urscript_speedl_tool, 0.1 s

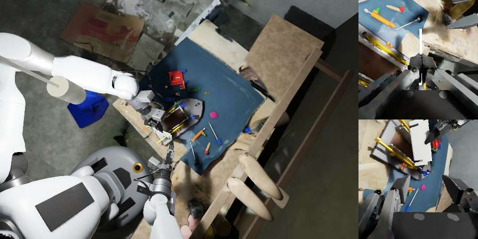R -37 876 -13, 14 66 74, 24 -75 62, 59. L -81 914 63, 44 68 -59, -39 -45 -81, 4. Camera 1087, 0 99 13, 100 0 0

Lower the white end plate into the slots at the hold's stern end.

speedl(in_tool([-0.033, -0.034, 0.008, 0.07, 0.12, 0.68]), a=5) # right
rq_move(101) # right
speedl(in_tool([-0.067, -0.037, 0.014, 0.16, -0.27, 0.58]), a=5) # left
rq_move(255) # left
